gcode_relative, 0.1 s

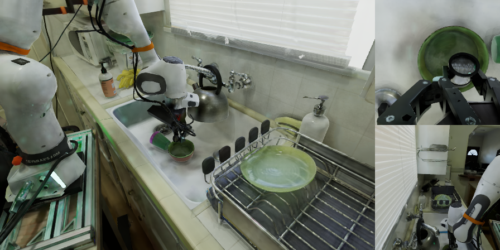R 429 104 109, 0 0 -100, -43 90 1, 35. Camera 251 -583 682, 25 78 -58, 94 -34 -5

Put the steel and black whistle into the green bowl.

G91 G1 X0.3 Y0.1 Z-12.8 A0.0 B0.0 C0.0 S0.0
